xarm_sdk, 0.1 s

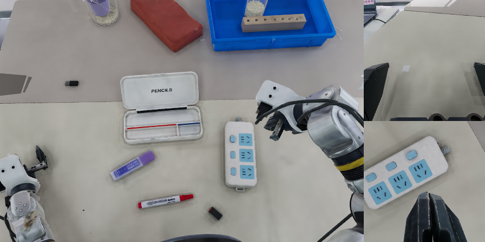R 312 -202 129, 23 33 -92, 81 -59 -1, 0. L 334 391 26, 88 38 -29, 36 -92 -12, 82. Camera 79 10 691, 42 -4 -91, -9 -100 0
right.set_servo_cartesian([311.9, -201.6, 129.0, -179.7, -23.7, 53.9])
right.set_gripper_position(0)
left.set_servo_cartesian([334.0, 391.4, 26.4, -156.7, -71.8, -0.9])
left.set_gripper_position(850)

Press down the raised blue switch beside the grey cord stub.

right.set_servo_cartesian([313.6, -192.1, 120.8, -179.7, -23.8, 53.7])
